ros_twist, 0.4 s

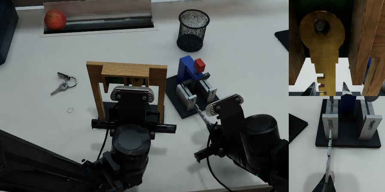R 283 -157 46, 78 28 -56, 34 -94 2, 3. L 326 13 118, 97 -16 -16, -16 -99 0, 31. Camera -34 28 611, 60 -5 -80, -8 -100 0

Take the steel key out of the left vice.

right_twist: {linear: {x: -0.035, y: -0.001, z: 0.097}, angular: {x: -0.03, y: 0.15, z: 0.10}}
right_gripper: {position: 0.000}
left_twist: {linear: {x: -0.049, y: 0.009, z: 0.023}, angular: {x: 0.00, y: -0.01, z: 0.00}}
left_gripper: {position: 0.032}
